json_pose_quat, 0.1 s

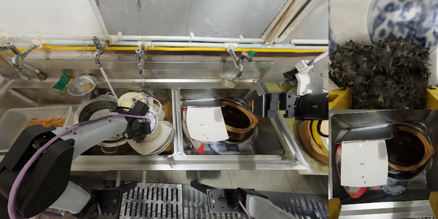R 282 -332 305, 49 0 -87, 0 -100 0, 94. L 297 125 -14, 10 -6 -99, 21 -98 8, 63. Camera 106 0 618, 47 0 -88, 0 -100 0
{"right": {"position": [0.282, -0.332, 0.305], "rotation": [0.002, -0.968, -0.001, -0.252], "gripper": 0.094}, "left": {"position": [0.297, 0.125, -0.014], "rotation": [0.035, 0.993, 0.106, 0.045], "gripper": 0.063}}

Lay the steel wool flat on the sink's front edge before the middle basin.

{"left": {"position": [0.313, 0.116, 0.002], "rotation": [0.052, 0.990, 0.105, 0.074], "gripper": 0.059}}
